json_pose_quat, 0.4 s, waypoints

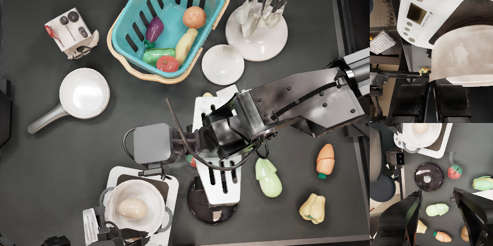R -149 -38 244, -17 25 -95, 98 5 -17, 50. L -269 73 99, 10 -78 -62, 99 15 -2, 8. Camera -181 -16 819, 18 -1 -98, -7 -100 -1
{"right": {"position": [-0.149, -0.038, 0.244], "rotation": [0.153, -0.688, -0.709, -0.031], "gripper": 0.050}, "left": {"position": [-0.269, 0.073, 0.099], "rotation": [0.325, 0.583, 0.684, -0.295], "gripper": 0.008}}

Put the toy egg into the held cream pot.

{"left": {"position": [-0.270, 0.078, 0.088], "rotation": [0.327, 0.591, 0.679, -0.287], "gripper": 0.000}}
